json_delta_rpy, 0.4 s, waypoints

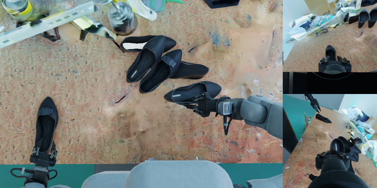R 339 -155 152, 20 67 -72, 96 2 28, 14. L 194 384 119, 70 9 -71, -20 -93 -32, 44. Camera 118 15 1388, 20 0 -98, -1 -100 0

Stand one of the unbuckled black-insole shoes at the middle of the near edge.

{"right": {"position": {"x": -72.2, "y": 43.6, "z": -50.2}, "rotation": {"roll": -10.2, "pitch": 1.0, "yaw": 39.2}, "grip": 0.00}, "left": {"position": {"x": -0.1, "y": 0.1, "z": 0.0}, "rotation": {"roll": 0.0, "pitch": 0.1, "yaw": -0.1}}}
